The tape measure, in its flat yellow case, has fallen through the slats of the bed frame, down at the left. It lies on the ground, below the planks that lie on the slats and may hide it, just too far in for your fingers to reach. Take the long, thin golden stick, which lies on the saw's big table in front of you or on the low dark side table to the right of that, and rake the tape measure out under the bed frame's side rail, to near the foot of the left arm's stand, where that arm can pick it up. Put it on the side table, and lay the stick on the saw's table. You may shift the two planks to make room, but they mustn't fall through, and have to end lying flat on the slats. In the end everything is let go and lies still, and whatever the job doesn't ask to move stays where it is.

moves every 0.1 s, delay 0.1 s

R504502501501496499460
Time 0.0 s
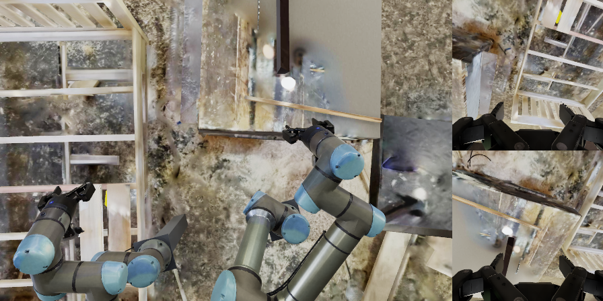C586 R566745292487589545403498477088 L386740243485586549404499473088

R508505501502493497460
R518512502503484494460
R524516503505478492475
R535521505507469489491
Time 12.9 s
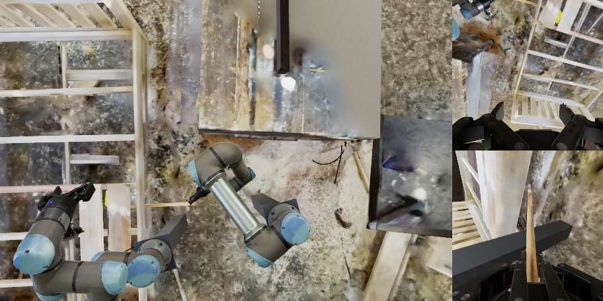C586 R456968203443559444554579528018 L386740243485586549404499473088

R486561494498501513490
R493543496498501509490
R495531498499500507490
R498514498
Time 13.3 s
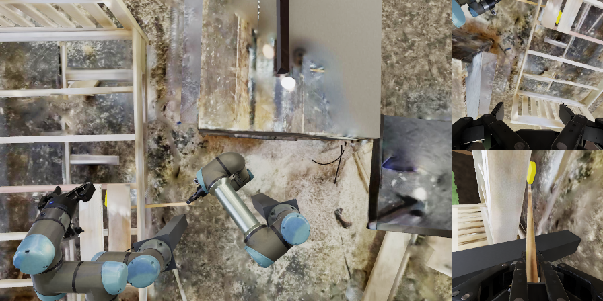C586 R451988201434549443542587525018 L386740243485586549404499473088

R500507499
hold
hold
hold
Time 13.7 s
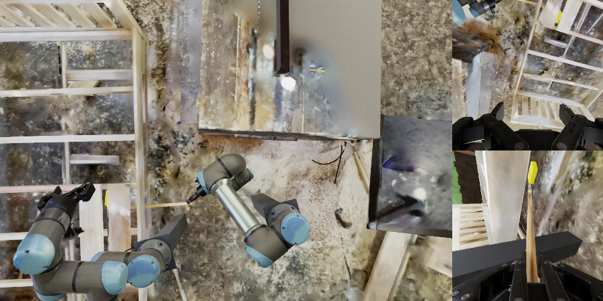C586 R451990201433547443540588525018 L386740243485586549404499473088

hold
R496503499
R492507498502499501490
R482515498505498503490
R477521497508498505490
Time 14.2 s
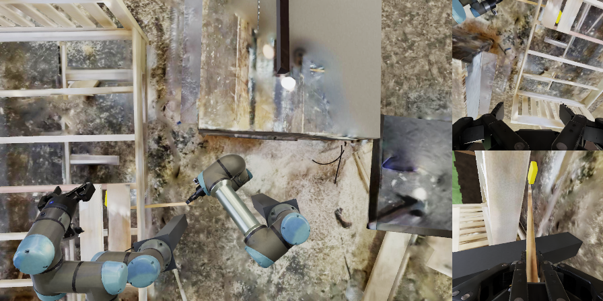C586 R449992200433547443540588526018 L386740243485586549404499473088

R470525498508497506490
R468526498508497506490
R466524500507496505490
R466524501506497504490
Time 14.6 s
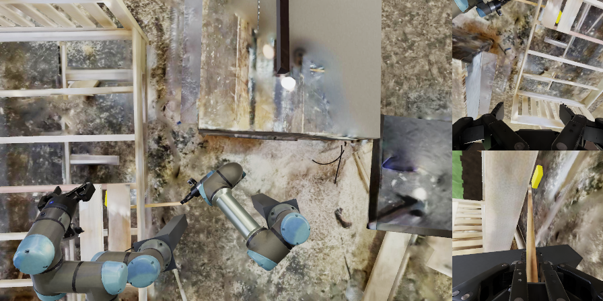C586 R438999200431548445532588536018 L386740243485586549404499473088

R466520501504497502490
R467518500503498501490
R470512498
R472509497502499499490
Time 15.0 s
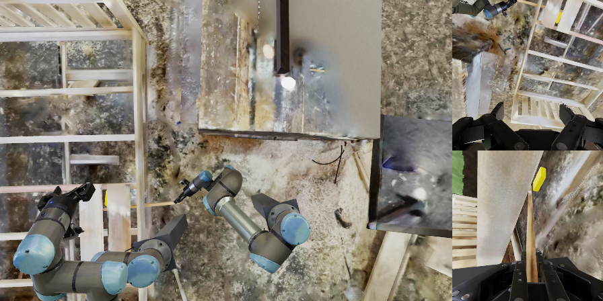C586 R426999200432548445528586542018 L386740243485586549404499473088

R477504497502499498490
R480502497503499497490
R487500499502500497490
R490498501
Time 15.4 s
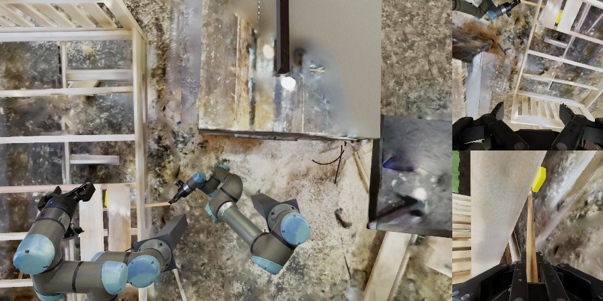C586 R418999199434552446530585544018 L386740243485586549404499473088

R495498504500501498490
R498499504500501497490
R499499506500501496490
R499499507500501497490
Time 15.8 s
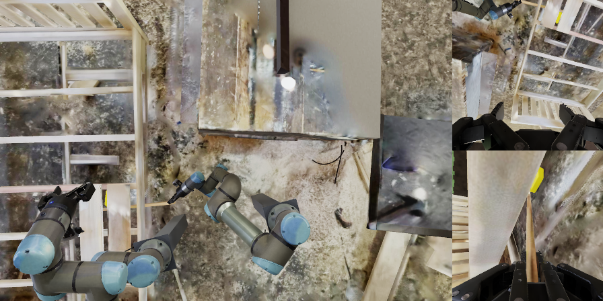C586 R417999199435554447533583544018 L386740243485586549404499473088

R500498512499502497490
R502497516497503497490
R505494522495504497490
R508492524493504497490
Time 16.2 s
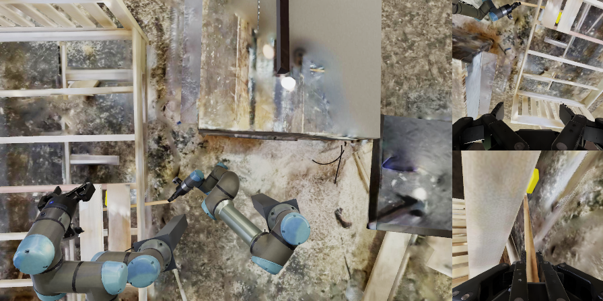C586 R418999203436555447537583541018 L386740243485586549404499473088

R511490524493504497490
R513488522493504497490
R514487518494503497490
R514486516494503497490
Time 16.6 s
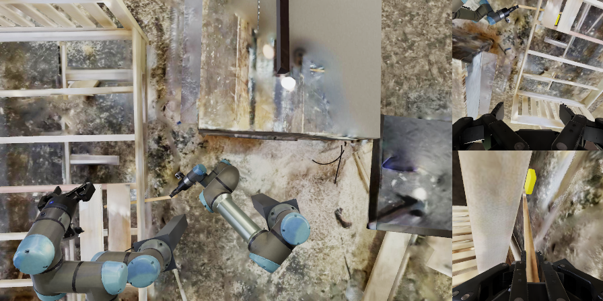C586 R422999211435553445542585532018 L386740243485586549404499473088

R510489512496502498490
R507492509498502498490
R503496505
R501498503
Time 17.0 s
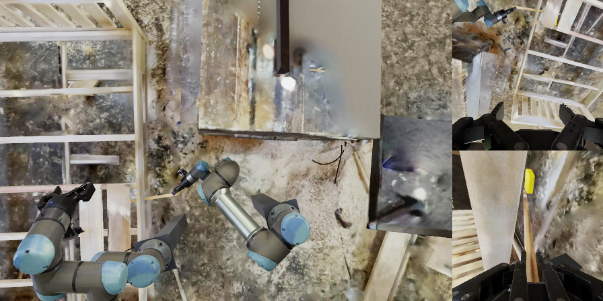C586 R426999214435552444545585527018 L386740243485586549404499473088

R499500502
R499500502
R499500502
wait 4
R500500502500500501490
R501501502499500502490
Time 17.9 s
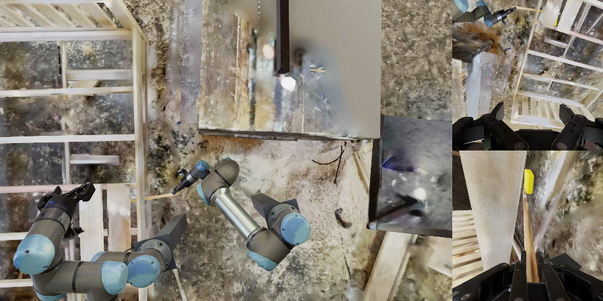C586 R426999215435552445546585527018 L386740243485586549404499473088

R504502502499499505490
R507504500498499507490
R507505499498500508490
R505507498498502508490
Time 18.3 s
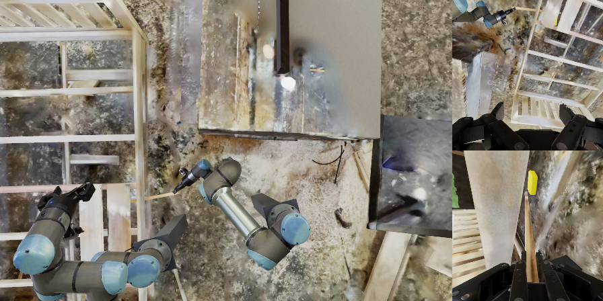C586 R427999216433548444540588526018 L386740243485586549404499473088

R502509497500504506490
R499509497501505505490
R493508502501503503490
R488508506500502501490
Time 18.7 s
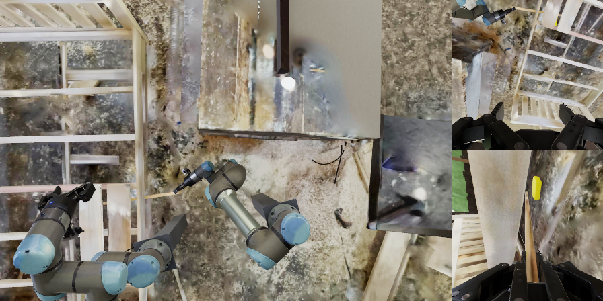C586 R427999217427543447535590525018 L386740243485586549404499473088

R484504508
R483503506500500498490
R486500501500499497490
R489499499500499497490
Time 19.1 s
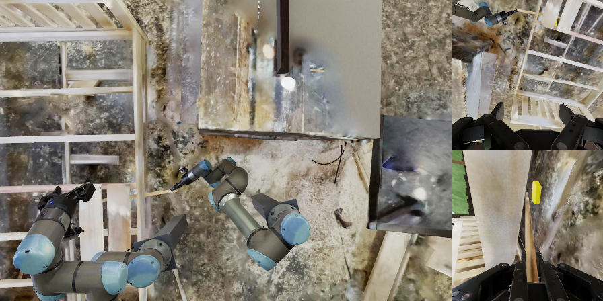C586 R421999220427544448536590525018 L386740243485586549404499473088

R495498498500500497490
R497497500
R501497501500501497490
R503497501499501497490
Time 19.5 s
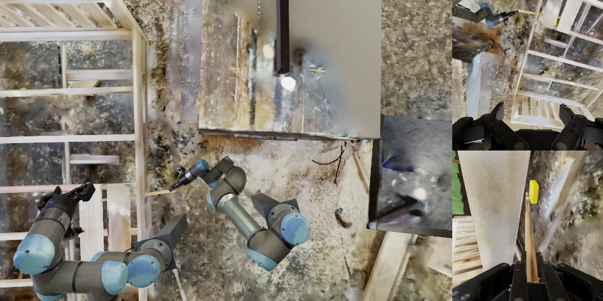C586 R419999220428546448539589525018 L386740243485586549404499473088

R507495502498502496490
R510492503497502496490
R516487503497502496490
R520484503498501496490
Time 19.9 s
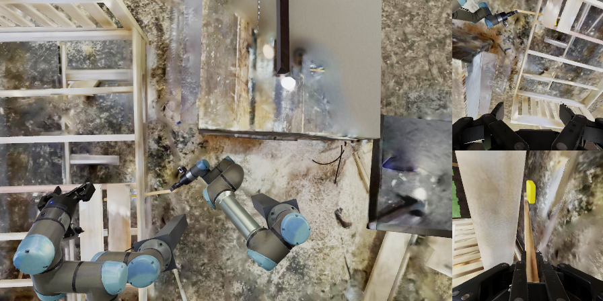C586 R422999220429549448544587522018 L386740243485586549404499473088

R523482502500500496490
R523480501501500495490
R522478501502499495490
R520477501502499495490
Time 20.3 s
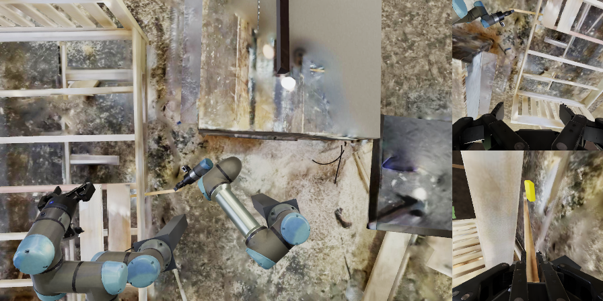C586 R430997221432553449549584522018 L386740243485586549404499473088

R518475501502499495490
R517473501502499495490
R515471501502499494490
R513470501502499494490
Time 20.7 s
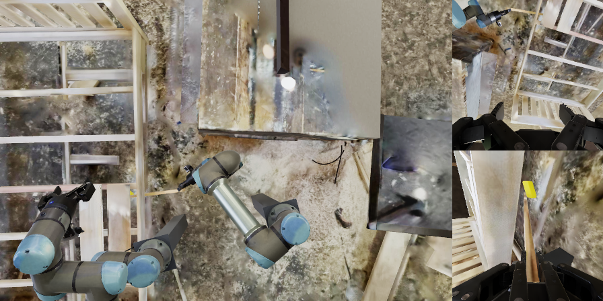C586 R437989222436558449554580524018 L386740243485586549404499473088

R511469500502499494490
R509470499502499494490
R506476500502499495490
R503483499501499496490
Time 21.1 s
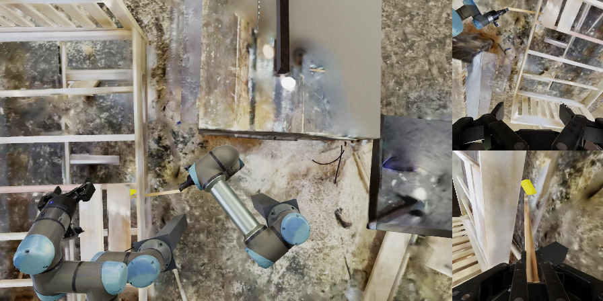C586 R441978222442564450560575527018 L386740243485586549404499473088

R501491499
R500496498
hold
hold
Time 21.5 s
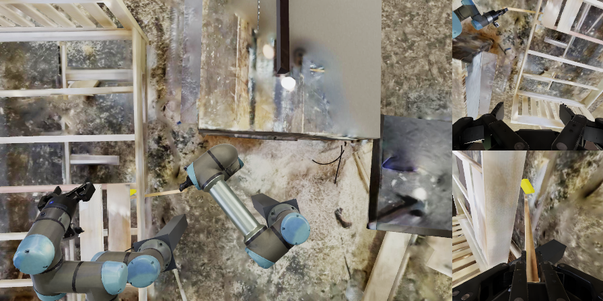C586 R441975222444566450562573528018 L386740243485586549404499473088

R501499495502499501490
R503499491503499502490
R505501483506498505490
R507503477508497507490
R505513477511494509490
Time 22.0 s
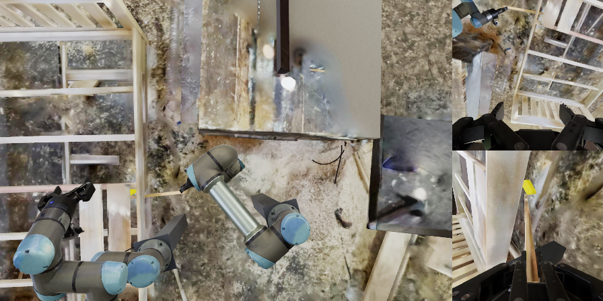C586 R442975219442567453559574533018 L386740243485586549404499473088

R503521482513493510490
R497532491514492510490
R493534495515492510490
R488532500515492508490
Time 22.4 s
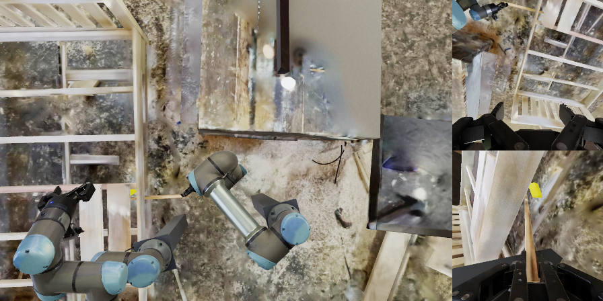C586 R442983214438566459546574549018 L386740243485586549404499473088

R487528501514493507490
R486522503512495505490
R486519503511495504490
R489510503508497502490
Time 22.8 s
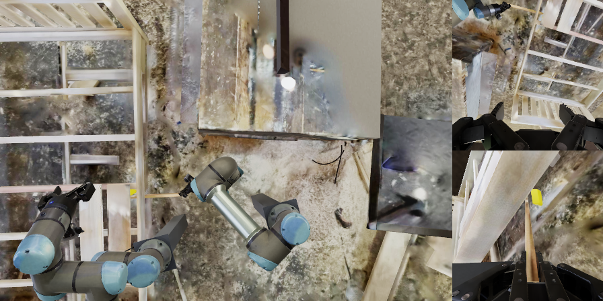C586 R437992215435567465535568565018 L386740243485586549404499473088

R492504503506497500490
R498499503502500499490
R499497503501500498490
R503495504497503498490
